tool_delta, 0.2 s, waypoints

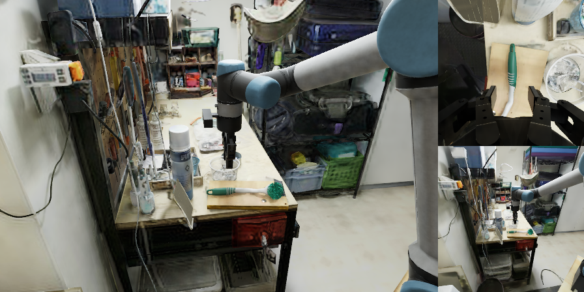R 17 439 761, -3 100 -1, -11 0 99, 44. Camera 595, -1 46 89, 100 3 0

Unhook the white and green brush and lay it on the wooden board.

done
